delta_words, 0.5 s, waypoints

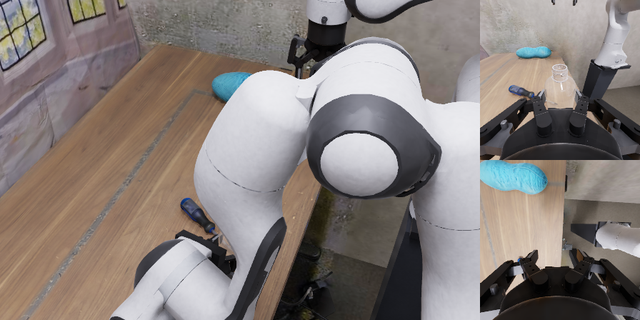R 174 612 914, 1 100 1, 95 -1 -32, 85. L -16 816 627, 46 39 80, 86 0 -50, 58. Camera 926, 0 68 74, 100 0 0

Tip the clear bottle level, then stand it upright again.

L right 4 up 52 tipnear 4 ccw 2 tipright 4 close 40
